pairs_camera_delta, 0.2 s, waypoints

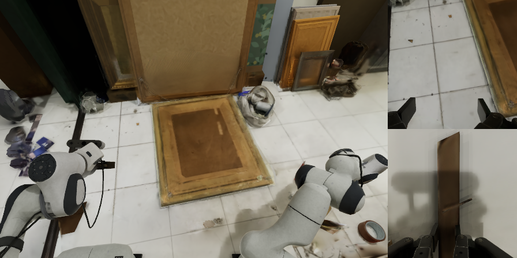R 882 362 1186, -2 62 79, 100 1 1, 26. L -399 154 831, -3 16 99, 100 2 3, 88. Camera 1165, 1 -62 -79

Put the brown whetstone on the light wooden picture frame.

R: position x=+0 y=-1 z=-2 rotation rx=+0.0 ry=+0.3 rz=+0.4 grip=-26
